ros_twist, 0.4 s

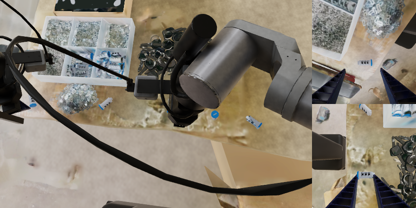R 318 -128 43, -5 40 -91, 100 5 -3, 35. L 317 241 47, -5 0 -100, -91 -42 4, 77. Camera 173 -202 715, 21 16 -97, 11 -98 -14

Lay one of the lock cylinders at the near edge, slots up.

right_twist: {linear: {x: -0.013, y: 0.038, z: -0.052}, angular: {x: 0.20, y: 0.04, z: -0.04}}
right_gripper: {position: 0.023}
left_twist: {linear: {x: 0.000, y: 0.001, z: 0.000}, angular: {x: 0.00, y: 0.00, z: 0.00}}
left_gripper: {position: 0.076}
